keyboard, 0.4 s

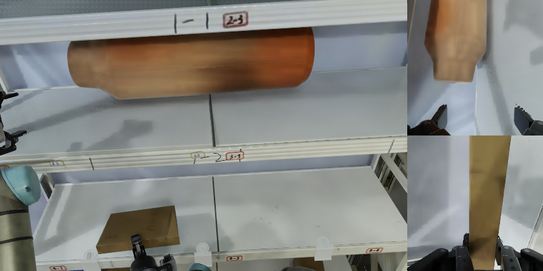R -255 895 615, -35 31 88, 11 95 -29, 34. L -465 420 658, 21 32 93, 4 94 -33, 87. Camera 1032, -3 61 79, 100 5 0

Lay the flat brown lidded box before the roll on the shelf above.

R> d45 r66 s32 i2 x33
